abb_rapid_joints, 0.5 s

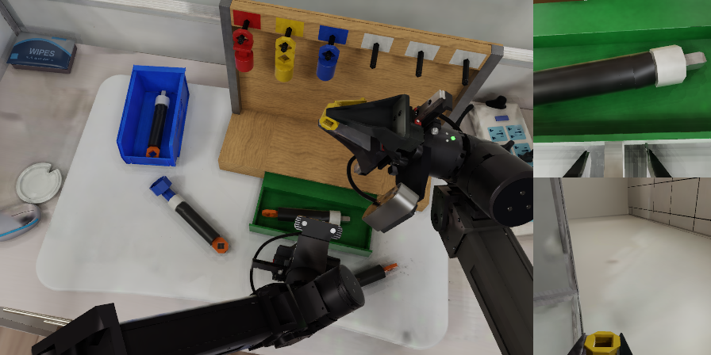R joints 17 108 91 69 -68 -39, 386 -19 397, -5 96 29, 7 -29 95, 19. L joints -56 114 75 -17 -40 -42, 348 -28 21, 73 0 -68, -2 -100 -2, 37. Camera 120 1 817, 40 8 -91, 19 -98 0
T_ROB_R: MoveAbsJ [17.0,108.4,91.3,69.3,-68.5,-39.0], vmax, fine, tool0;
T_ROB_R: g_MoveTo 18.8;
T_ROB_L: MoveAbsJ [-56.0,114.1,75.2,-17.3,-39.9,-42.0], vmax, fine, tool0;
T_ROB_L: g_MoveTo 37.0;

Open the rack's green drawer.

T_ROB_R: g_MoveTo 0.0;
T_ROB_L: MoveAbsJ [-57.0,111.2,77.9,-24.1,-40.0,-43.7], vmax, fine, tool0;
T_ROB_L: g_MoveTo 37.8;
